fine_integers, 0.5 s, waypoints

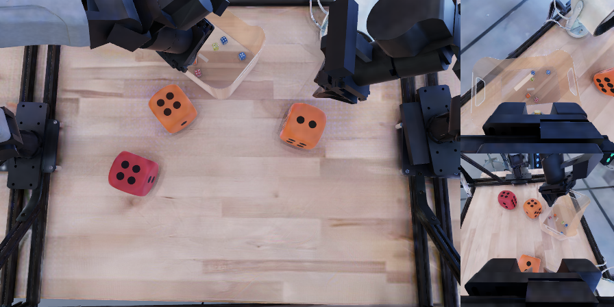R 57 -160 189, 10 66 -74, 99 -15 0, 24. L 153 85 115, 34 -34 -88, -73 -69 -2, 11. Camera -118 1 695, 12 1 -99, -3 -100 -1
5669,-16005,18870,-19425,-16726,-7420,2422,15269,8518,11534,26411,-11474,6813,1117

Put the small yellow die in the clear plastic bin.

251,-21128,16203,-21545,-14571,-8152,2456,24672,4257,10932,26303,-10755,7514,640
